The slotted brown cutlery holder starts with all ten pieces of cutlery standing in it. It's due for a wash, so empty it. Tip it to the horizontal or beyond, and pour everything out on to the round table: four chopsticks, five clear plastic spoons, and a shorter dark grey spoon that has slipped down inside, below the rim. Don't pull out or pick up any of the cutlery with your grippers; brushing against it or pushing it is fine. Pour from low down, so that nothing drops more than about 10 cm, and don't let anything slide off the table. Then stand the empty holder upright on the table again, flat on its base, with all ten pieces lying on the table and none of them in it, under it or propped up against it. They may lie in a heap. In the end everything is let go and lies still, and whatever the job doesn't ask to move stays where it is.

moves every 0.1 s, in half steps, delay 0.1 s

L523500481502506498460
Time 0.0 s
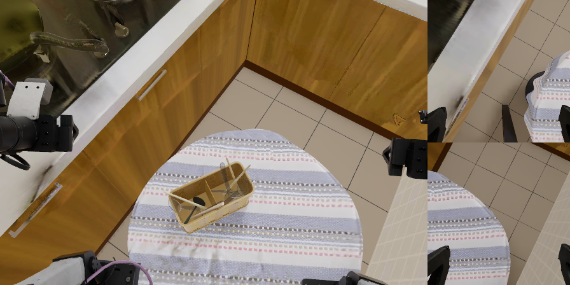C567 R599641302506589545600498491090 L418640316502589545600500495090

L546500462502512498460
L567498443505518497479
L572494436507518497500
L569498433505516497500
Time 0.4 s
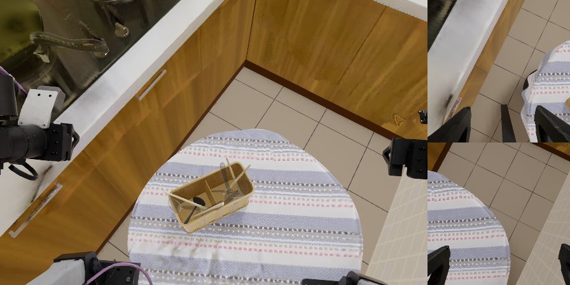C567 R599641302506589545600498491090 L427640310507588548599500486050

L567504433501514496500
L564508435499514496500
L564510435499514496500
L560510436501512496500
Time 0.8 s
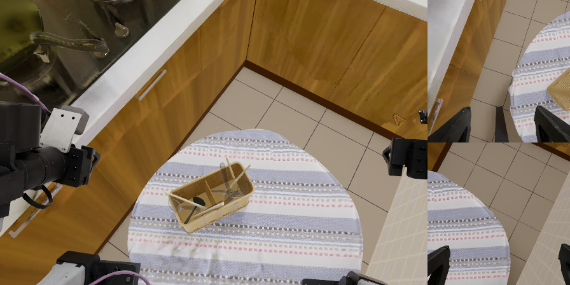C567 R599641302506589545600498491090 L438640301515586549596498474050

L558510438501512496500
L556510440503512496500
L544508452502506498500
L543510454502506498500
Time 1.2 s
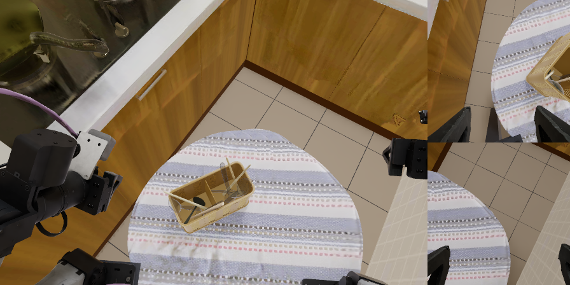C567 R599641302506589545600498491090 L451640291525584548591496459050

L547510457504506499500
L538510463504506499500
L539508467507506497500
L545508468509508495500
